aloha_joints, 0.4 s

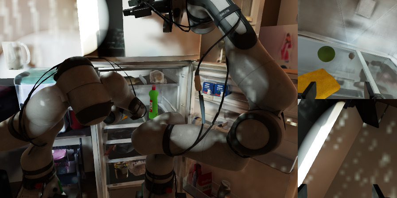R joints 53 -87 -16 -135 30 119 114, 139 -114 921, 16 98 -11, -88 9 -46, 89. L joints 55 -55 -95 -138 145 167 129, 521 -15 352, 96 -3 -28, 7 -94 34, 69. Camera -643 -238 812, 95 4 -30, 5 -100 0
[0.968, -0.961, -1.656, -2.403, 2.537, 2.910, 2.247, 0.78, 0.917, -1.515, -0.278, -2.357, 0.531, 2.078, 1.994, 1.00]

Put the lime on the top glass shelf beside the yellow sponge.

[0.926, -0.910, -1.639, -2.423, 2.560, 2.920, 2.248, 0.78, 0.917, -1.515, -0.278, -2.357, 0.531, 2.078, 1.994, 1.00]
